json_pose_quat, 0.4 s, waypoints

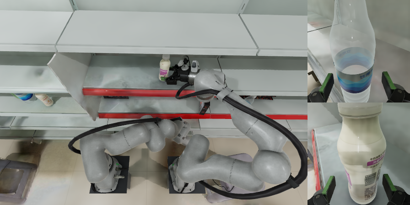R 466 -109 373, 40 87 -30, 91 -42 -2, 86. L 419 -104 -234, 65 72 -25, 75 -67 2, 86. Camera -179 -33 1054, 53 -2 -84, 0 -100 2
{"right": {"position": [0.466, -0.109, 0.373], "rotation": [0.322, -0.684, -0.430, -0.494], "gripper": 0.086}, "left": {"position": [0.419, -0.104, -0.234], "rotation": [0.243, -0.720, -0.328, -0.561], "gripper": 0.086}}

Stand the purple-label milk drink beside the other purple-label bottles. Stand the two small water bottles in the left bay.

{"right": {"position": [0.476, -0.107, 0.375], "rotation": [0.317, -0.679, -0.437, -0.497]}, "left": {"position": [0.415, -0.099, -0.225], "rotation": [0.246, -0.724, -0.323, -0.558]}}
